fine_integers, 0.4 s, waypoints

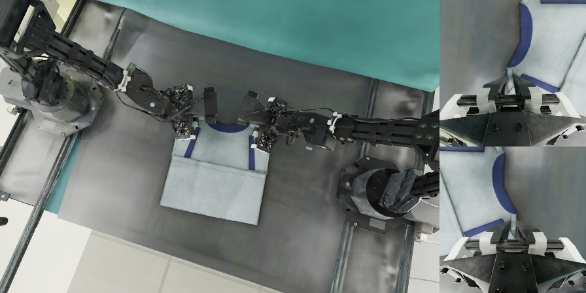R 101 -101 24, 15 37 -92, 99 -7 14, 12. L 75 84 23, 25 -30 -92, -93 -35 -14, 12. Camera -167 -59 804, 22 6 -97, 29 -96 1
10058,-10068,2435,-21150,-20234,-5532,1158,7546,8444,2276,24315,-17363,5914,1158

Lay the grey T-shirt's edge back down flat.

3905,-11094,13336,-19634,-20024,-7073,0,1307,8420,13118,22341,-17426,7942,0
